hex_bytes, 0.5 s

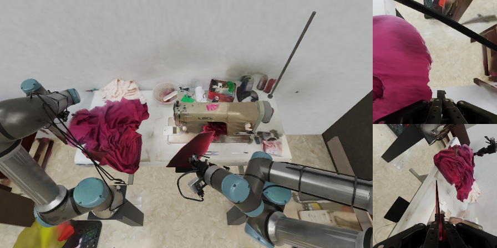R 19 851 319, -44 71 55, -44 -70 56, 3. L -718 1033 657, 1 100 4, -99 0 12, 0. Camera 1072, 0 86 52, 100 0 0

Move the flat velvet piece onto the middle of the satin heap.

800800800800800800FFF875685820800800800FFF
